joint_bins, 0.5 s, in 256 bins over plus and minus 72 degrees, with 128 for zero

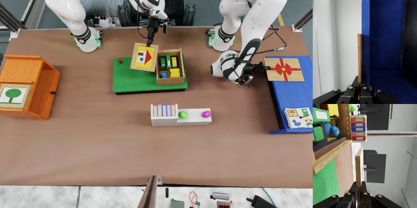R joints -32 -39 124 -120 -50 105 44, 197 -30 242, 98 -19 -9, 10 1 100, 9. L joints 1 19 -16 -151 76 83 -82, 323 720 172, -2 100 -1, 0 -1 -100, 5. Camera 853 32 1049, -32 -1 -95, 0 100 -1

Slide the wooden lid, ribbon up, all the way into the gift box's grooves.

123 118 132 142 130 133 124 1 128 128 128 128 128 128 128 1
